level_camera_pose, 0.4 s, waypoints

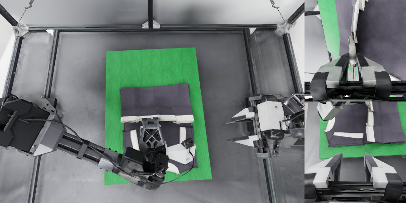R 214 563 87, -69 72 1, 1 0 100, 42. L -8 662 128, -8 64 77, 3 77 -64, 12. Camera 799, 0 96 29, 100 0 0
R554641272431572501501500600042 L498665282492564577503577436012

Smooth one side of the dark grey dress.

L498669281493560579503580440000
